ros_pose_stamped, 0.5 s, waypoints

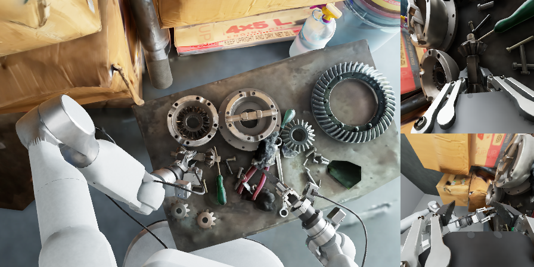R 308 -72 180, 49 86 12, 17 3 -98, 87. L 314 140 35, 52 -26 -81, -85 -15 -50, 25. Camera 178 85 1399, 15 4 -99, 27 -96 0
right_pose: {position: {x: 0.3075, y: -0.0720, z: 0.1804}, orientation: {x: -0.653, y: 0.127, z: -0.239, w: 0.708}}
right_gripper: {position: 0.0872}
left_pose: {position: {x: 0.3143, y: 0.1401, z: 0.0351}, orientation: {x: -0.698, y: 0.647, z: -0.295, w: 0.086}}
left_gripper: {position: 0.0247}

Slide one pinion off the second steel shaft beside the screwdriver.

right_pose: {position: {x: 0.3106, y: -0.0663, z: 0.1806}, orientation: {x: -0.653, y: 0.126, z: -0.239, w: 0.707}}
right_gripper: {position: 0.0882}
left_pose: {position: {x: 0.2878, y: 0.1336, z: 0.0897}, orientation: {x: -0.701, y: 0.649, z: -0.285, w: 0.077}}
left_gripper: {position: 0.0000}
